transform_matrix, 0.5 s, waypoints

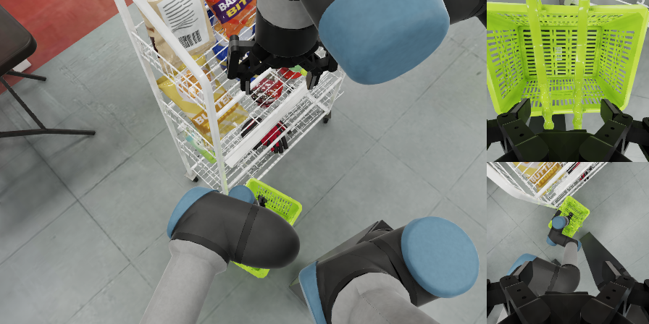R 332 -245 1194, -1 1 -100, -64 -77 0, 85. L 331 -233 324, -15 -13 -98, 25 -96 9, 85. Camera 152 1 1652, 26 -25 -93, -70 -71 -1
right matrix: 0.770 -0.637 -0.007 0.332 -0.637 -0.770 0.013 -0.245 -0.014 -0.005 -1.000 1.194; gripper: 0.085
left matrix: 0.956 0.250 -0.150 0.331 0.233 -0.964 -0.126 -0.233 -0.177 0.086 -0.981 0.324; gripper: 0.085

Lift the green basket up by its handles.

right matrix: 0.770 -0.637 -0.008 0.332 -0.637 -0.770 0.013 -0.244 -0.014 -0.005 -1.000 1.194
left matrix: 0.956 0.250 -0.150 0.331 0.233 -0.964 -0.126 -0.232 -0.177 0.085 -0.981 0.318; gripper: 0.045
